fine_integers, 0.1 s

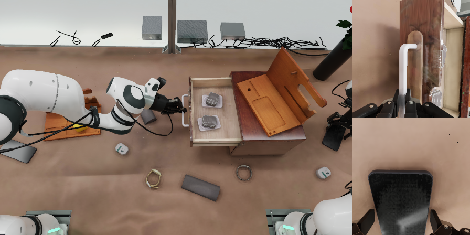R 428 -832 7, -31 22 -93, -58 -82 0, 88. L 496 -52 135, 2 -82 -57, 2 -57 82, 13. Camera 14 7 1021, 45 -3 -89, -1 -100 2
42810,-83217,667,-28360,9011,5567,8795,49604,-5225,13496,21747,318,152,1308

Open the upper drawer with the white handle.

42810,-83217,667,-28360,9010,5567,8791,48899,-4854,13382,21839,188,88,0
